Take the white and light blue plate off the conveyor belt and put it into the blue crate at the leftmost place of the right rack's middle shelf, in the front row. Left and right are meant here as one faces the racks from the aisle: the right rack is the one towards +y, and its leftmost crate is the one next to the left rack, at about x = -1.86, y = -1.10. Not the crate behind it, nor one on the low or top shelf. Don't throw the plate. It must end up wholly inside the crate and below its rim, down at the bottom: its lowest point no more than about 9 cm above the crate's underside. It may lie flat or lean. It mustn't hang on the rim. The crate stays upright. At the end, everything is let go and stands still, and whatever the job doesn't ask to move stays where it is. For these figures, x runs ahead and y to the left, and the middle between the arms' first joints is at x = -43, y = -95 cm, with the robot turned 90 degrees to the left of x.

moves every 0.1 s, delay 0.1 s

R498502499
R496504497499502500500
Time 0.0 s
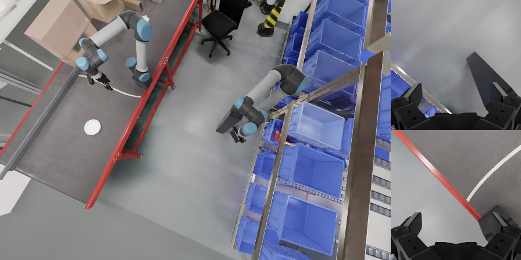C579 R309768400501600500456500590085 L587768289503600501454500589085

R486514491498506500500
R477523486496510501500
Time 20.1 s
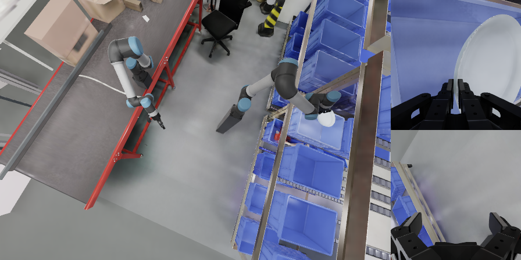C579 R426801314533580449456560567085 L790791344541590485585457470006

L560562471505500512494
L560568470505500513494
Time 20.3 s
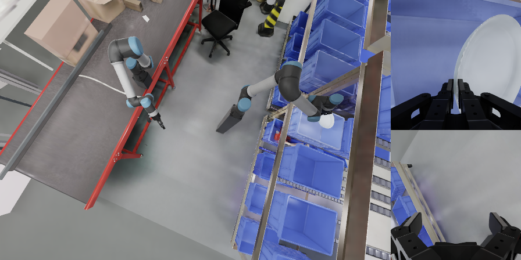C579 R426801314533580449456560567085 L796797341536592487587461469006

L559572471505500513494
L552576475505500513494
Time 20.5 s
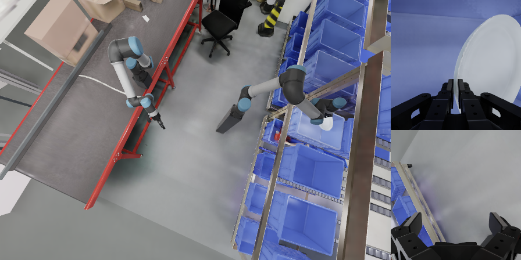C579 R426801314533580449456560567085 L804805337531594489589467468006

L545580478505500513494
L536583483505500513494
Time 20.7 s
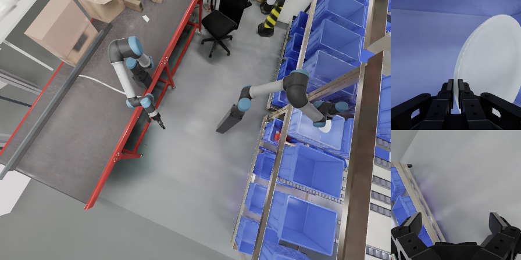C579 R426801314533580449456560567085 L810814334526596491591472468006

L529585486505501513494
L522581490504501512494
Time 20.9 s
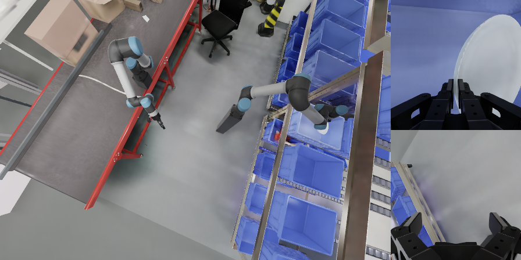C579 R426801314533580449456560567085 L815824332521598493592478467006

L517577492504501511494
L512568494503500508494
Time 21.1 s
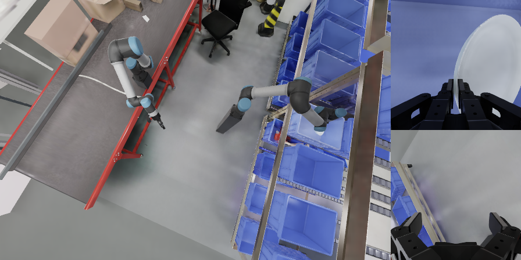C579 R426801314533580449456560567085 L817834331516599494593483467006

L507560496502500506494
L504551497501500504494
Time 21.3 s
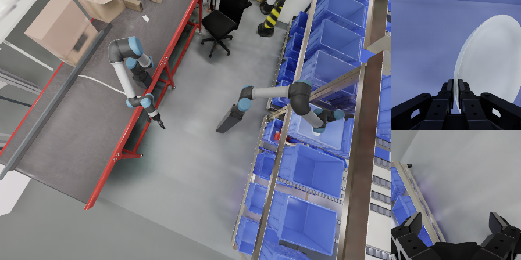C579 R426801314533580449456560567085 L819842331513599496593487467006

L501545499
L500541499
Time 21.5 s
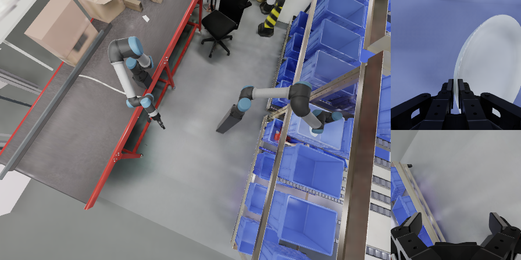C579 R426801314533580449456560567085 L819848330511599496594488467006

L499538500
L498535500
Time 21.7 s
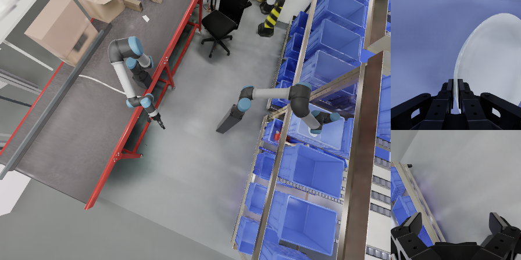C579 R426801314533580449456560567085 L819852330511599496594489467006

L498533500
L497529501
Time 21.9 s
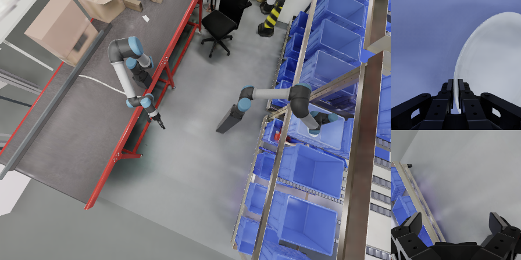C579 R426801314533580449456560567085 L819856330511599496594488467006

L497525501
L497519501
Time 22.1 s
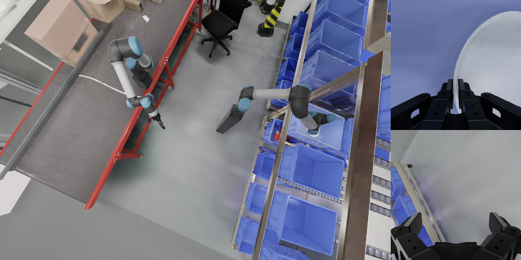C579 R426801314533580449456560567085 L819859330511599496594488467007

L497514501
L497510501501500500540
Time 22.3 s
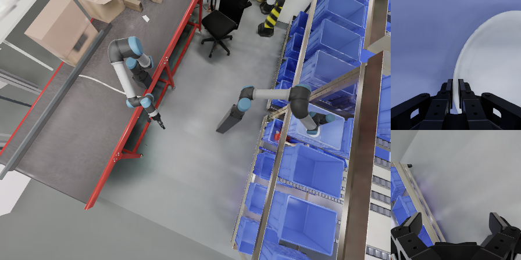C579 R426801314533580449456560567085 L819860330511599496593488467007

L497508501501500500540
L497507501501500500540
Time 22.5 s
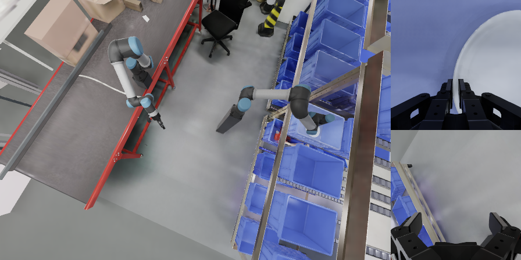C579 R426801314533580449456560567085 L819861330511599496593488467008

L497506501501500501540
L498505501500500501540
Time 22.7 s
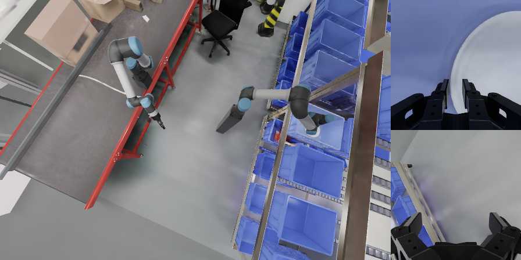C579 R426801314533580449456560567085 L819861330511599496594488467033

L498503500500500501540
L499501500500500500539
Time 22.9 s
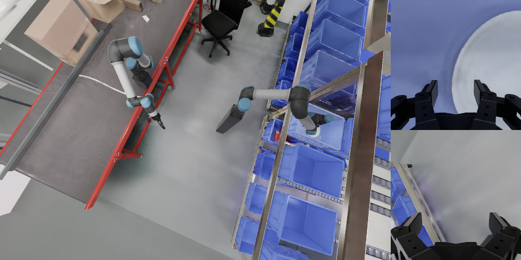C579 R426801314533580449456560567085 L818862331511599496594489467047

L500500500500500500537
L500499500500500500527
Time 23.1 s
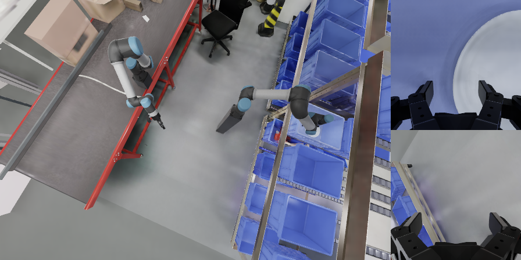C579 R426801314533580449456560567085 L818863331511599497594489467071

L501498499500500500513
L501498499
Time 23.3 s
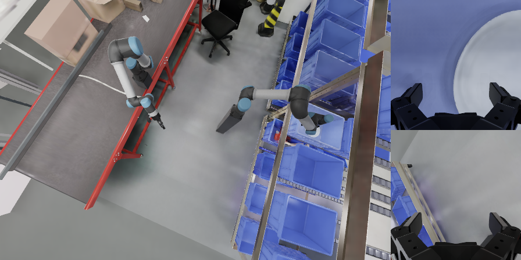C579 R426801314533580449456560567085 L818863331511599497594489467085

L501498499
L501498499
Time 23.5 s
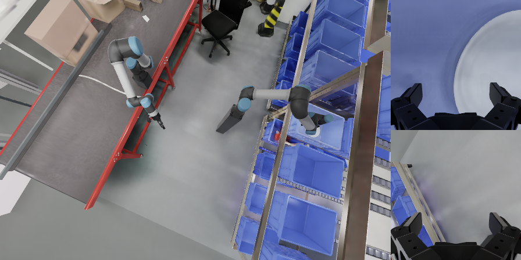C579 R426801314533580449456560567085 L818863331510599497594489467085

L501498500
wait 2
L501496500
L500494500
L499483501
L497473501
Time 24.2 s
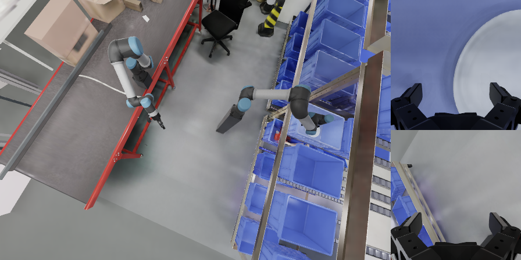C579 R426801314533580449456560567085 L818862330510599497594489467085

L492454503499500499500
L488439504499500498500
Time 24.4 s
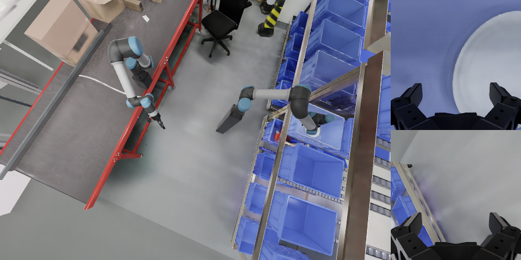C579 R426801314533580449456560567085 L818858331511599497594489467085

L478423508498500496500
L470412511498500494500
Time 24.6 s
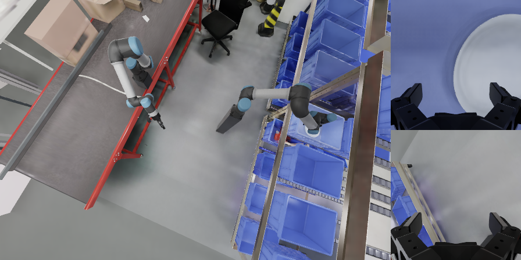C579 R426801314533580449456560567085 L817851331512599496593488467085

L460404514497500492500
L453398517497500490500
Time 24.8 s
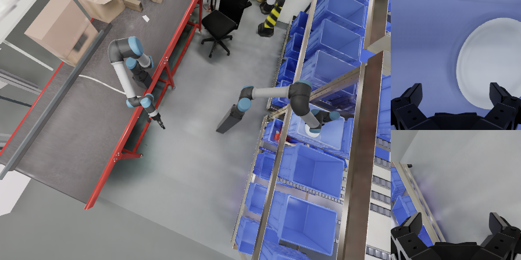C579 R426801314533580449456560567085 L813840332514599495593485467085

L448395519496500488500
L445394520496500487500
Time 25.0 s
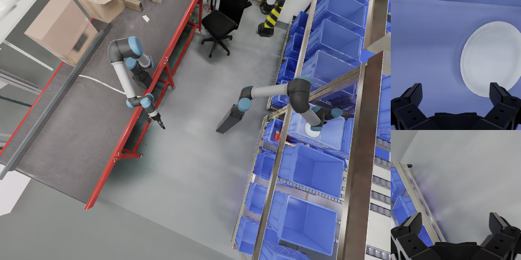C579 R426801314533580449456560567085 L807827334518598494592481467085

L446400519496500487500
L449407519496500488500
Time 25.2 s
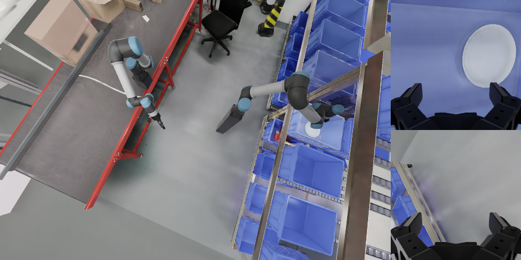C579 R426801314533580449456560567085 L801814336524597492591475467085

L458424515496500490500
L466440513497500492500
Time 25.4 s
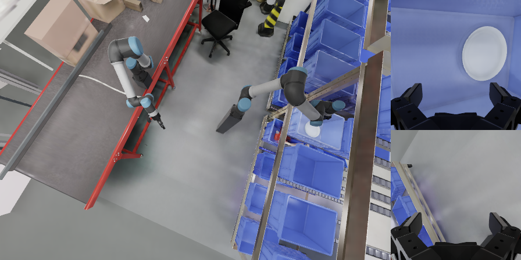C579 R426801314533580449456560567085 L795803339528595490590470468085

L476460509498500495500
L484475506499500497500
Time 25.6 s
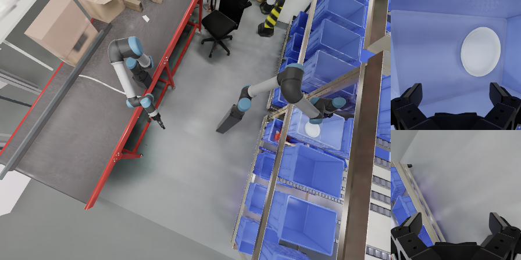C579 R426801314533580449456560567085 L792797340531594489589467468085

L491486504
L495493503
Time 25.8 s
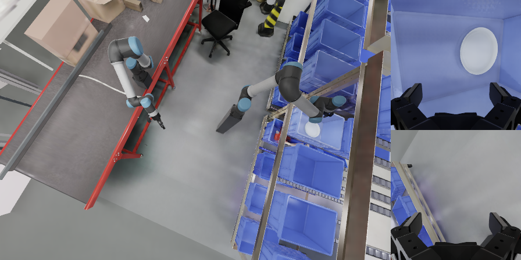C579 R426801314533580449456560567085 L790794340532594489588466468085

L497497502
L498499502
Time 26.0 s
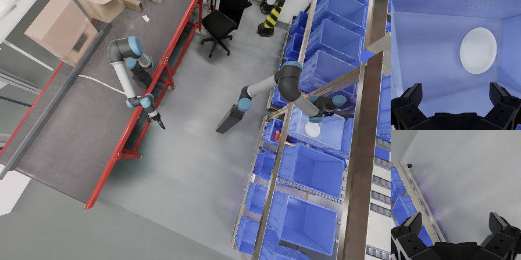C579 R426801314533580449456560567085 L790793340533594488588465468085

L498500502
L498500502
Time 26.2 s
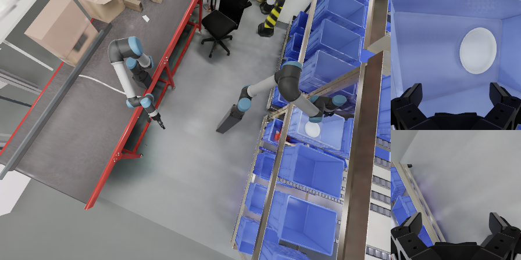C579 R426801314533580449456560567085 L790793340533594488588465468085

L499500502
hold
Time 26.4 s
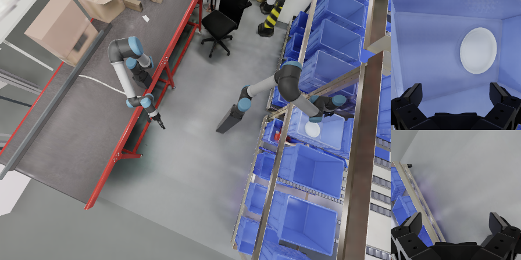C579 R426801314533580449456560567085 L789793341533594488588465468085

hold
hold
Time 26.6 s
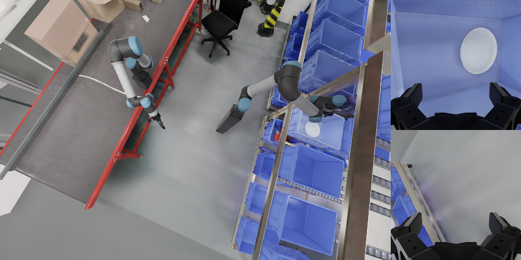C579 R426801314533580449456560567085 L789793341533594489588466468085

hold
hold
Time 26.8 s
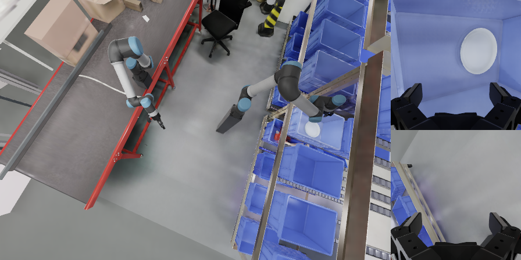C579 R426801314533580449456560567085 L789793341533594489588466468085

hold
hold
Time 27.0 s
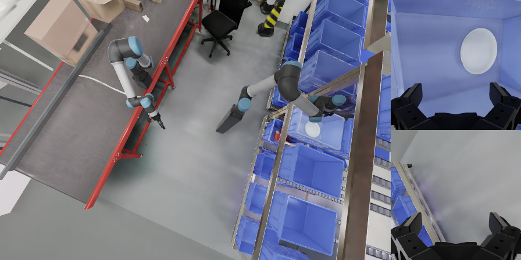C579 R426801314533580449456560567085 L789793341533594489588466468085

hold
hold
